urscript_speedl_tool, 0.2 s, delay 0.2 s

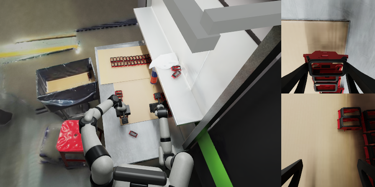R 149 1164 652, -15 75 64, 97 0 23, 82. L -100 1201 582, 0 100 1, -97 0 -23, 55. Camera 1256, 2 84 55, 100 -3 0

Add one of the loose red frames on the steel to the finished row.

speedl(in_tool([0.000, 0.000, 0.000, 0.00, 0.00, 0.00]), a=5) # right
rq_move(22) # right
speedl(in_tool([-0.019, -0.002, 0.029, 0.00, 0.00, 0.00]), a=5) # left
rq_move(111) # left
